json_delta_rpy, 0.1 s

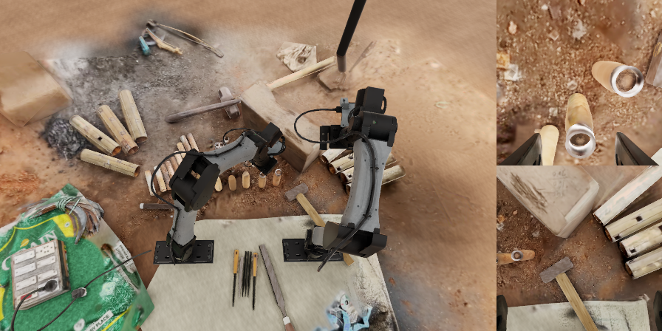R 268 -280 403, 45 -2 -89, -3 -100 0, 98. L 311 -72 159, 16 -21 -96, -73 -69 3, 48. Camera -158 -1 1064, 46 0 -89, -2 -100 0

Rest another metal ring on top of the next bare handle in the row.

{"left": {"position": {"x": 21.4, "y": 8.2, "z": -0.2}, "rotation": {"roll": -0.1, "pitch": -0.1, "yaw": 2.6}}}
